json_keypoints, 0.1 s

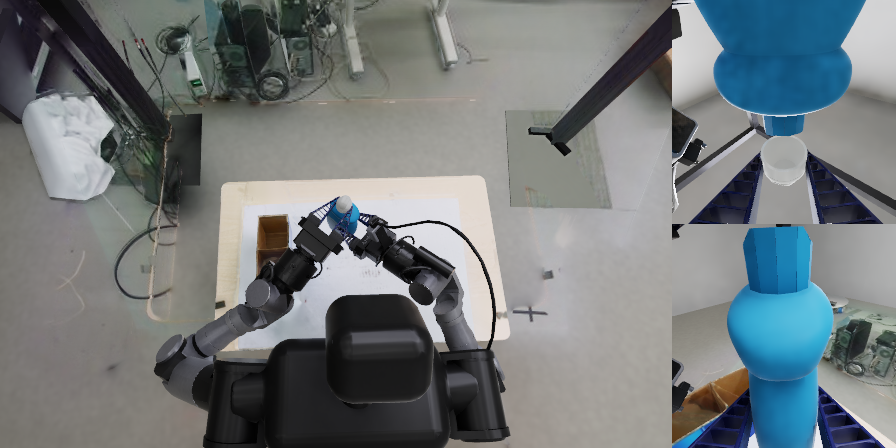R 412 -3 355, 65 75 -15, 75 -66 -3, 49. L 402 1 492, 75 -64 19, 64 77 5, 37. Camera 57 41 1389, 31 -2 -95, -4 -100 1
{"right": {"points": [334.1, -93.3, 372.9, 385.4, 19.3, 356.4, 437.6, -26.0, 354.4]}, "left": {"points": [311.8, 77.7, 469.5, 419.9, 23.3, 493.5, 383.3, -20.5, 490.9]}}

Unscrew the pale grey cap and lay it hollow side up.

{"right": {"points": [334.1, -93.2, 373.1, 400.7, 6.2, 356.0, 422.3, -12.6, 355.1]}, "left": {"points": [292.2, 95.4, 468.1, 388.6, 26.9, 490.8, 375.8, 11.6, 490.0]}}
